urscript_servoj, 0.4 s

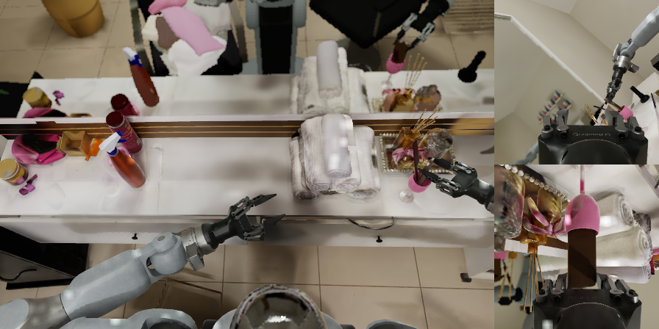R joints -132 13 95 96 -112 11 54, 472 -418 210, 67 66 -33, -70 71 0, 45. L joints 107 -3 -47 -143 -21 -20 -7, 316 -2 300, 38 -92 14, -58 -35 -74, 61. Camera 5 2 1155, 45 8 -89, 3 -100 -7
servoj([-2.2959, 0.2313, 1.6620, 1.6678, -1.9496, 0.1874, 0.9480]) # right
rq_move(142) # right
servoj([1.8637, -0.0456, -0.8150, -2.4961, -0.3636, -0.3495, -0.1196]) # left
rq_move(103) # left

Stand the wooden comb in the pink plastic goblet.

servoj([-2.2956, 0.1863, 1.7117, 1.6872, -2.0027, 0.3162, 0.9372]) # right
rq_move(255) # right
rq_move(101) # left
